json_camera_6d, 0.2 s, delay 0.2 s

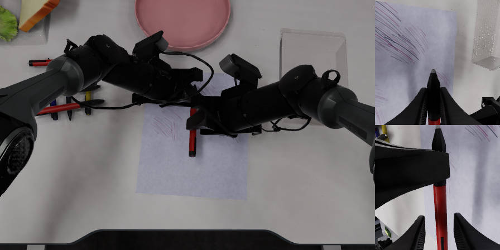R 21 0 851, -70 23 68, 71 29 64, 29. L 9 -51 883, 69 24 68, 72 -23 -65, 12. Camera 864, 0 -37 -93
{"right": {"position": [0.021, 0.000, 0.851], "rotation": [0.053, -0.928, 0.368, 0.713, 0.293, 0.637], "gripper": 0.029}, "left": {"position": [0.009, -0.051, 0.883], "rotation": [0.005, -0.943, 0.333, 0.723, -0.226, -0.652], "gripper": 0.012}}

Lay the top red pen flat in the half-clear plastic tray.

{"right": {"position": [0.013, 0.004, 0.860], "rotation": [0.047, -0.933, 0.358, 0.716, 0.281, 0.639], "gripper": 0.028}, "left": {"position": [0.009, -0.052, 0.884], "rotation": [0.004, -0.944, 0.331, 0.722, -0.226, -0.654], "gripper": 0.000}}
